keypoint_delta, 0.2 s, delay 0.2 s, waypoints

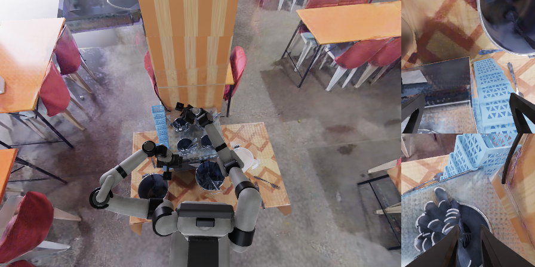R -99 1069 721, -67 71 20, 18 -10 98, 22. L -149 1130 434, -1 100 1, -100 -1 2, 89. Camera 1398, 1 87 50, 100 -2 0

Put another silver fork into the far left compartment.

R510477491514513502513506510
